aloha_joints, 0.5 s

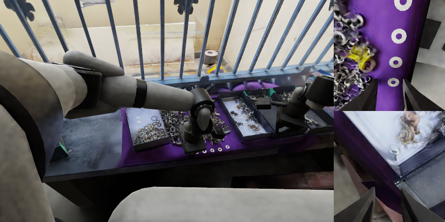R joints -20 80 -27 -128 -3 56 -66, 434 -343 74, 1 0 -100, 89 -46 1, 32. L joints -62 14 -86 -94 62 69 3, 375 -18 15, 1 0 -100, -98 -22 -1, 32. Torso joints 560. Base. Camera 62 61 549, 69 1 -72, 2 -100 1
[-1.081, 0.249, -1.510, -1.647, 1.075, 1.211, 0.048, 0.35, -0.348, 1.391, -0.467, -2.226, -0.046, 0.983, -1.157, 0.35, 0.560, 0.000, 0.000, 0.000]

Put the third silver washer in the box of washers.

[-1.078, 0.246, -1.516, -1.642, 1.073, 1.206, 0.043, 0.36, -0.348, 1.391, -0.467, -2.226, -0.046, 0.983, -1.157, 0.35, 0.560, 0.000, 0.000, 0.000]
